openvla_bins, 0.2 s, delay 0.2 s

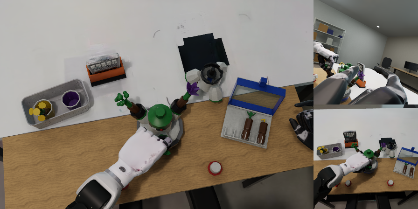R 314 21 796, -90 -38 -21, 38 -92 4, 29, tips 1 94 168, 0 142 179, -12 94 122, -29 102 125, -46 105 121. L 18 112 879, 36 5 93, 64 -74 -21, 20, tips -2 108 157, -3 154 161, 11 110 106, 31 106 108, 49 108 108. Camera 1005, 0 -35 -94

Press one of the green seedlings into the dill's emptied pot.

128 128 128 128 128 128 93 128 128 128 128 128 128 128 128 128 128 128 128 128 128 128 128 127 133 128 128 128 0 128 128 128 128 128 128 128 128 128 128 128 128 128 128 128
